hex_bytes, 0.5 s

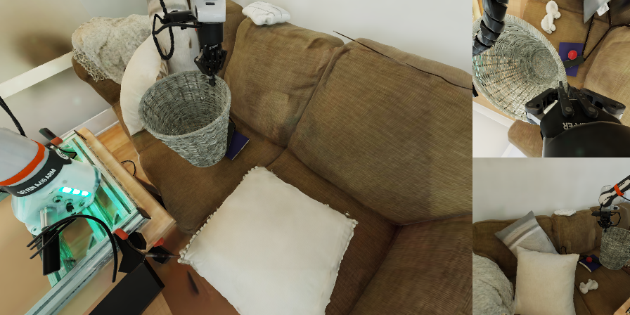R -116 357 503, -15 96 -22, 54 26 80, 10. Camera 719, -9 87 49, 99 10 0

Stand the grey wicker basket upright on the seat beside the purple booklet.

82B710A408018499ADFFD
